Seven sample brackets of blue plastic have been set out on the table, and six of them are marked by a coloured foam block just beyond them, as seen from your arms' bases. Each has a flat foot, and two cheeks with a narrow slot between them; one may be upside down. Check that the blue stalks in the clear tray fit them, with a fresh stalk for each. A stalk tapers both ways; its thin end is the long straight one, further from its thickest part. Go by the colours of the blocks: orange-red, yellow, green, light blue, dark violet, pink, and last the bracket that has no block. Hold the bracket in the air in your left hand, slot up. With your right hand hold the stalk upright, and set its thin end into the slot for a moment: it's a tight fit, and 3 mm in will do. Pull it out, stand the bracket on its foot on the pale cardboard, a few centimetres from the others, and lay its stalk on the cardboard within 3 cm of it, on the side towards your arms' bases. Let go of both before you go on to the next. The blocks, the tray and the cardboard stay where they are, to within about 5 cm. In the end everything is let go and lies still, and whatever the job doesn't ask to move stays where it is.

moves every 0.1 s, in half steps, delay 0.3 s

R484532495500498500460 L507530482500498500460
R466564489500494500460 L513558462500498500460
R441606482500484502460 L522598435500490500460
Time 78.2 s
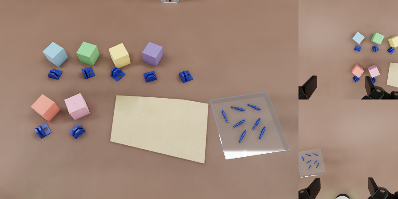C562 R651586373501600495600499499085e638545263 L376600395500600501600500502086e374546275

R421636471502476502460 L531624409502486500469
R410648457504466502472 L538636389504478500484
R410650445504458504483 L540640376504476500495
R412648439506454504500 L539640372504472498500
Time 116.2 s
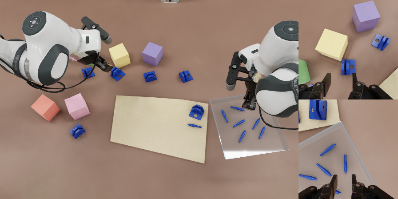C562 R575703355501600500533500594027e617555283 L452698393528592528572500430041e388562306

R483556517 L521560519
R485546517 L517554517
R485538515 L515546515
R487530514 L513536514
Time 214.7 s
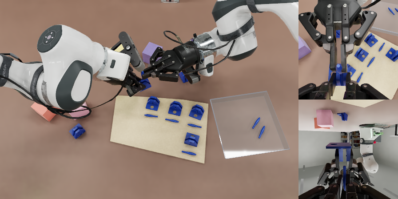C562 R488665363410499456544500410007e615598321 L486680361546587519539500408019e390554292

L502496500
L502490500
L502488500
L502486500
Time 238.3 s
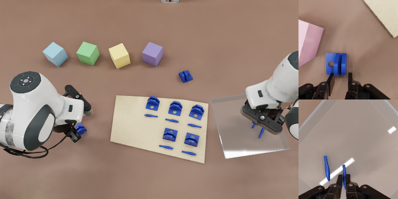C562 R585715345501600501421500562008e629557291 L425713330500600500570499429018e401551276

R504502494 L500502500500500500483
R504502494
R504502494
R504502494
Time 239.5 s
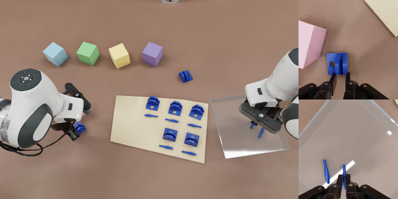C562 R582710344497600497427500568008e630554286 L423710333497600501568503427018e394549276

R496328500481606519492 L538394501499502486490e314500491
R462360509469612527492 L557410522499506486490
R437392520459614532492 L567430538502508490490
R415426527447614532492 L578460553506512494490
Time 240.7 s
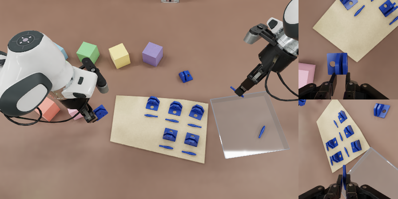C562 R556673350446579470560561552008e631551280 L451688338516599497554488416018e379547276

R372446549387568516492 L587506581518516507490
R368444551382560514492 L581506573514514505490
R364442553380554512492 L576504567510512504490
R358438557378544510492 L564502560506508504490
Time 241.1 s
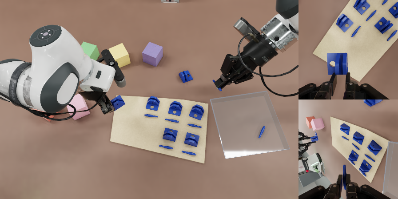C562 R541670354427555460565574483007e634561297 L463688347518598504545495411018e399549271

R352434561376538510492 L558502554506506502490
R352436559386526510492 L552502546
R354438555396520510492 L548502542
R367448543422512511492 L541504537
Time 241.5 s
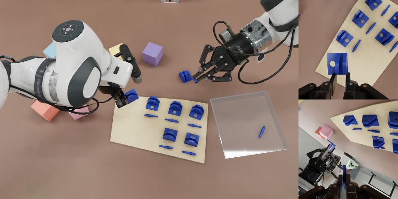C562 R522667359415528455553543427007e632575311 L473688352518598505540498408018e410553269

R377454530444508512492 L539502535
R399458520468506513492 L531500533
R412458511485506515492 L527498531
R432454510495506514492 L523496529
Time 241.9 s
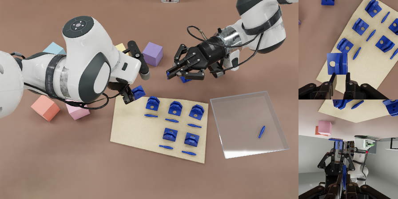C562 R503668363412508454547503412007e626591320 L477688355519598506539498408018e414555270

R444452514498506512492 L523492527
R455448518500506512492 L523490527
R461446519500508512492 L523490527
R469444523502508512492 L523488527
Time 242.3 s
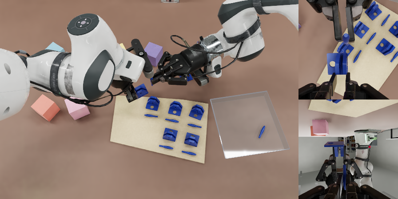C562 R494671360412504453547497412007e620598322 L479687356519598506538498408018e415556270

R475444523502508512492 L521488527
R481442525502508512492 L519490527502496504490
R483440525500508512492 L517490527502496504490
R483440525500508512492 L513494528502496506490
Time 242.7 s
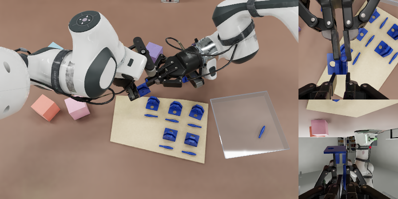C562 R491672359412504452547497412007e618600322 L481686356519598505538498407018e415556270

R483440525500508512492 L513494528504496506490
R487450518502506510492 L511496528504496506490
R494464512502504508492 L509498528504494506490
R502480506 L507498526504494506490
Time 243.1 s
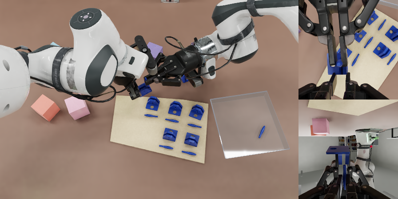C562 R489669361411502454546497411007e618599322 L482685356520598505537497407018e415556270

R506492502 L507498526504496506490
R508500498 L507500524504496506490
R506502494 L507500516504498504490
R502502490 L504502508
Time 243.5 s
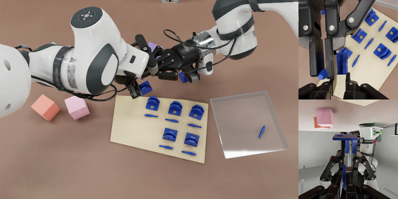C562 R488664363410499456544499410007e618599322 L482684358519598505539497408018e416557270

R502502490
R502502490 L498498496
R502500494 L498496496
R502498496 L496496496
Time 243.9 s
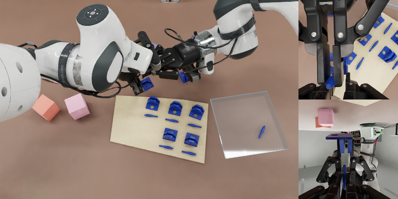C562 R488664363410499456544500410007e619599322 L484685360517598507540500408018e419558270

R502496498 L496496496
R502496500 L498498494
R502496500 L498498494
L498498492
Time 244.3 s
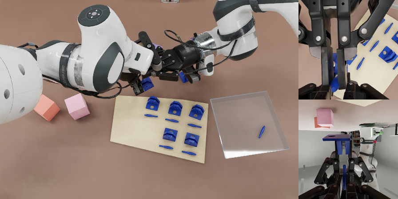C562 R488665363410499456544500410007e619599322 L483685360517598508540500408018e419559269

L498498492
L498498492
L498498492
L498498494
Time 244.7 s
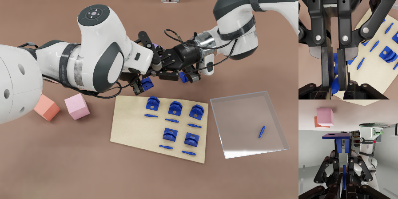C562 R488664363410499456544500410007e619599322 L483685360517598508540500408018e419559269

L498498494
hold
hold
hold
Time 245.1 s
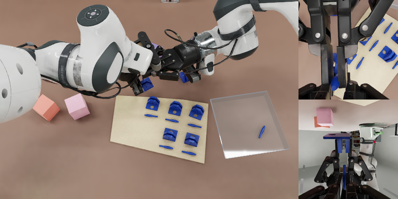C562 R489664363410499456544500410007e619598322 L483684360517598507540500408018e419558269

hold
L502494502
L500486502
L500478502
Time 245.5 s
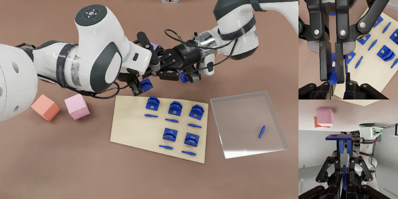C562 R489664363410499456544500410007e619598322 L483684359518598507540499408018e417558269

L500472502
L498474500
L498476498
L496482498
L496488498
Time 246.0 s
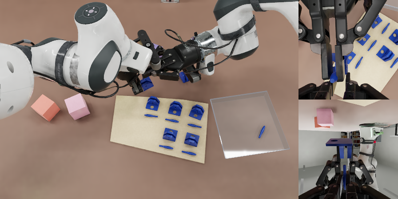C562 R489664363410499456544500410007e619598322 L483681359518598508539500408018e416557269

L496492498
L496492498
L496492496
L496492496
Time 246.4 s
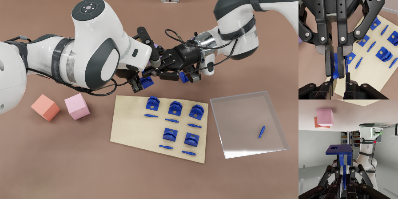C562 R489664363410499456544500410007e619598322 L483679359519598508539500408018e414556269

L496490496
L496488498
L496486498
L498484498
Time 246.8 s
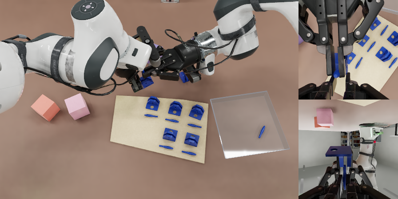C562 R489664363410499456544500410007e619598322 L483678359518598508539501408018e414555269

L498486498
L500488496
L498492496
L498496496
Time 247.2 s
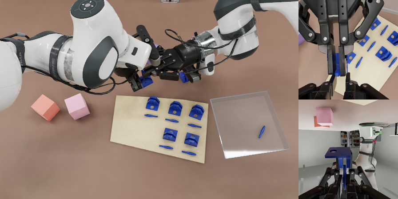C562 R489664363410499456544500410007e619598322 L483677360518598509539501408018e413555268

L498496496
L498498496
hold
hold
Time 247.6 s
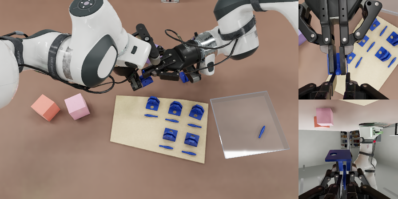C562 R489664362410499455545500410007e619598322 L483676359518598508539500408018e413554268

hold
L504498502
L504498502
L504498502
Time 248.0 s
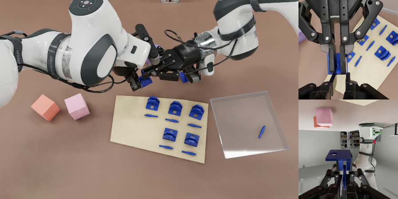C562 R489664362410499455545500410007e619598322 L482676359518598507540500408018e412554268

L504498502
L504498502
L504498502
L504498502
L504498502
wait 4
L502508500
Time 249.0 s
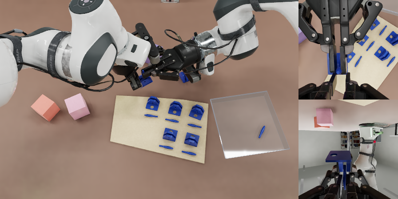C562 R489664363410499456544500410007e619598322 L483676359518598507540500408018e413555268

L502512500
L502522500
L502530500
R500496500 L502540500
R500490502 L500548502
R528478511 L501562484500504502490
R555468518 L501572470502510504490
R592468501514500499492 L500574448502524508490
R621472474528498499492 L498572434504538512490
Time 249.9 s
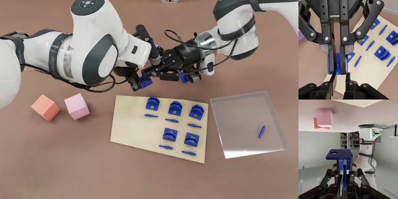C562 R489665362411501455545500411007e620597322 L483678359517598506540499408018e414555269

R635490427546494496492 L490560440506546512490
R636506389558490494492 L484550449509550514490
R631520367564486492492 L478546455507552514490
R629526359566484490492 L478546459507552514490
